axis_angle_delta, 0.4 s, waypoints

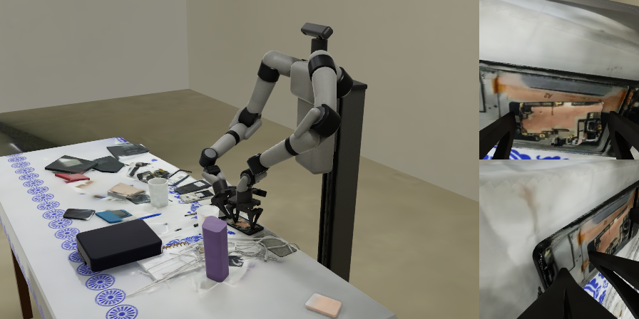R 361 68 13, -9 66 -74, -13 73 67, 0. L 332 144 15, 0 0 -100, -51 86 0, 74. Camera 928 1694 865, -33 -88 -34, -94 35 0

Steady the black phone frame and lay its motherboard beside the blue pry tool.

right position: -0.6 -0.3 -0.8; rotation: -0.97 0.24 0.08 1.7
left position: 0.1 -0.1 0.4; rotation: 0.32 -0.57 -0.76 0.9; gripper: 5.5
